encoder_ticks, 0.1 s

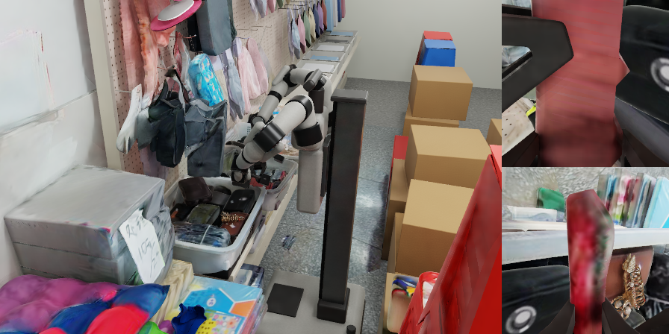R joints -83 47 -104 -122 -43 -27 -11, 200 35 838, -19 62 -76, -17 74 65, 13. L joints -74 74 -104 -128 -61 -17 3, 255 57 842, 18 -74 -65, 7 67 -74, 43. Camera -287 1737 1750, 26 -86 -43, -96 -29 0
1102,2587,860,661,1558,1740,1919,13,1211,2895,870,597,1349,1858,2081,43

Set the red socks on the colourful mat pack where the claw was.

1102,2586,861,661,1558,1740,1919,7,1216,2894,868,599,1348,1858,2081,34
